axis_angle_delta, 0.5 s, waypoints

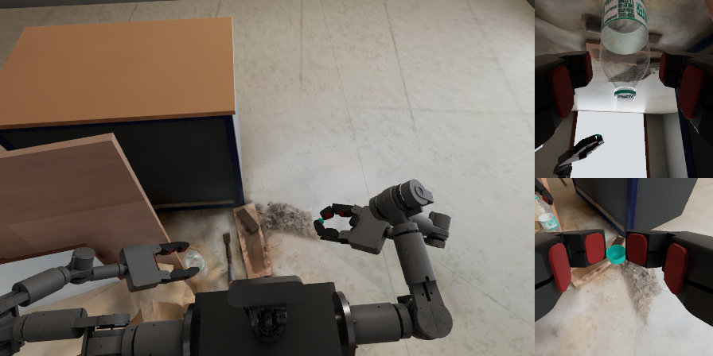R 458 -251 389, 50 70 -50, 82 -58 1, 3. L 371 326 234, 30 -68 -67, 93 36 4, 106. Camera -98 4 1619, 53 -3 -85, -7 -100 -1

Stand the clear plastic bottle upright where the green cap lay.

right position: 0.0 0.0 0.0; rotation: 0.84 -0.10 -0.53 0.1; gripper: 0.0
left position: -0.2 0.5 -4.6; rotation: 0.97 -0.18 -0.15 0.3
